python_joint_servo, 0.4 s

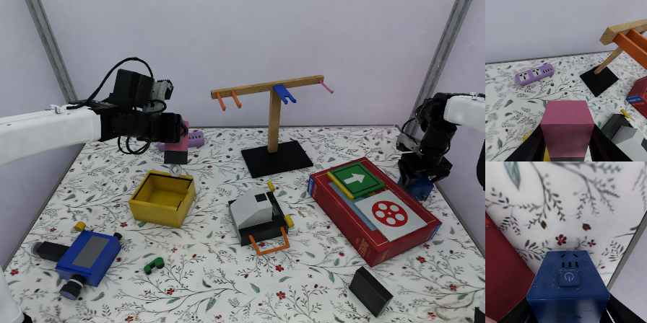R joints -7 132 111 -70 0 -14, 438 -454 43, -2 0 -100, 12 -99 0, 59. L joints -24 104 84 -18 1 -13, 478 183 196, 71 -34 -62, -29 -94 19, 50. Camera -166 0 647, 76 2 -65, 1 -100 -1
right.servo_j([-0.124, 2.304, 1.933, -1.222, -0.002, -0.247])
right.gripper.move(0.059)
left.servo_j([-0.413, 1.812, 1.459, -0.311, 0.026, -0.224])
left.gripper.move(0.050)

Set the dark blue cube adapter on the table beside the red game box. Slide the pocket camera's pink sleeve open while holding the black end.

right.servo_j([-0.131, 2.320, 1.937, -1.208, -0.002, -0.258])
right.gripper.move(0.044)
left.servo_j([-0.424, 1.784, 1.435, -0.230, 0.036, -0.221])
left.gripper.move(0.035)
